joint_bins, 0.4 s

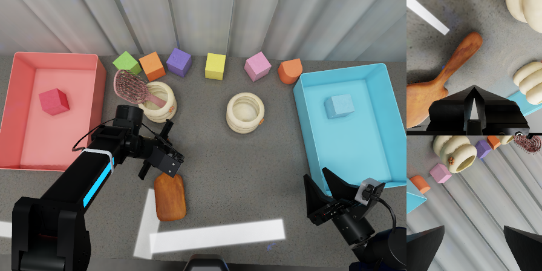R joints -18 84 18 50 -43 23, 351 -231 229, 86 46 -22, -25 75 61, 76. L joints -7 137 88 -35 35 118, 421 100 60, -1 -58 -81, 81 -48 34, 0. Camera 308 6 855, 20 2 -98, 2 -100 -2

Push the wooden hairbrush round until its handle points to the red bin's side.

128 128 128 128 128 128 232 134 143 127 139 123 133 0
